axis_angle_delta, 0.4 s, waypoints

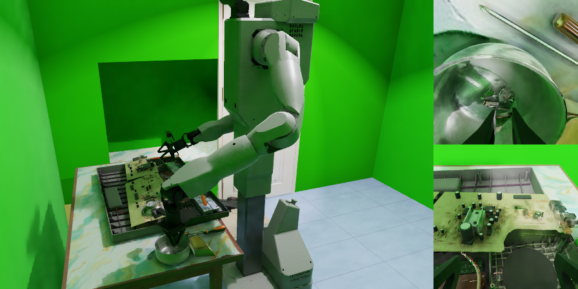R 446 -262 116, 92 -4 -38, -4 -100 1, 89. L 541 450 48, 0 0 -100, -89 -45 0, 16. Base. Camera 742 1428 791, -33 -88 -34, -94 35 0

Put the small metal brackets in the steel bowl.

right position: 0.0 0.0 0.0; rotation: -0.08 0.96 -0.25 0.1
left position: 0.1 0.1 -0.9; rotation: -0.13 -0.28 -0.95 0.8; gripper: 1.1
base: 0.0 0.0 0.0
